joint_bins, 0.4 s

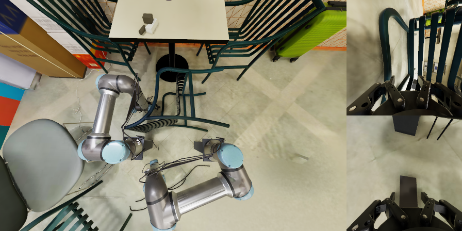R joints 200 -1 81 -169 -100 -86, -279 226 22, 17 5 -98, 27 -96 0, 83. L joints 88 0 96 -163 -153 -159, 428 184 122, -20 -89 -42, -3 -42 91, 75. Camera 76 -3 1250, 23 1 -97, 2 -100 -1

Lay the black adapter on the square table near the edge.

128 128 128 128 128 127 123 128 128 128 128 128 128 217
